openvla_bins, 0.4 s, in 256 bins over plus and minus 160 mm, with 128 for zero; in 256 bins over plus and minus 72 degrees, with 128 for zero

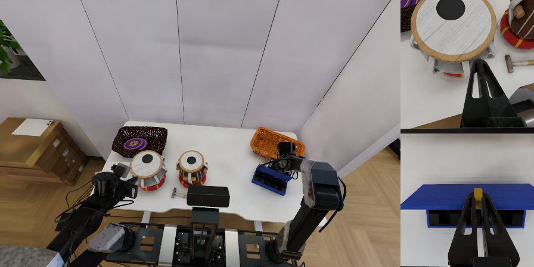R 399 180 924, 18 26 95, 90 35 -27, 8. L -268 189 737, 26 -22 94, 94 26 -20, 0. Camera 928, 2 -65 -76

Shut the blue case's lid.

121 139 122 147 135 123 10 128 128 128 128 128 128 0
